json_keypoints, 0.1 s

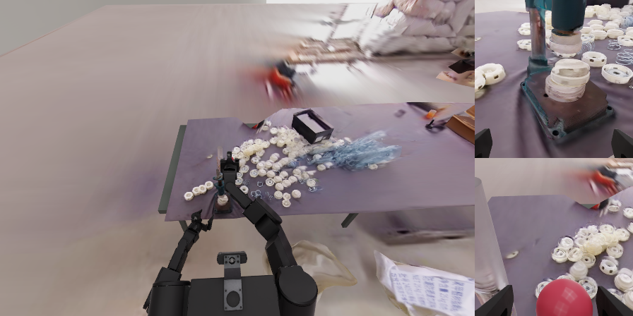R 703 2 370, 97 -1 -26, -1 -100 -1, 59. L 505 154 96, 87 -47 -13, -47 -88 0, 83. Camera -122 -9 1235, 69 -3 -72, -4 -100 0
{"right": {"points": [587.3, 3.6, 401.1, 703.7, 42.0, 370.3, 702.8, -37.3, 369.9]}, "left": {"points": [400.2, 210.7, 111.7, 480.6, 109.2, 95.7, 529.3, 199.5, 96.0]}}

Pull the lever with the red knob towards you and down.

{"right": {"points": [587.6, 0.7, 400.2, 704.0, 39.4, 369.3, 702.9, -40.9, 369.0]}, "left": {"points": [396.1, 207.9, 111.7, 476.3, 105.9, 95.8, 525.4, 197.2, 95.8]}}
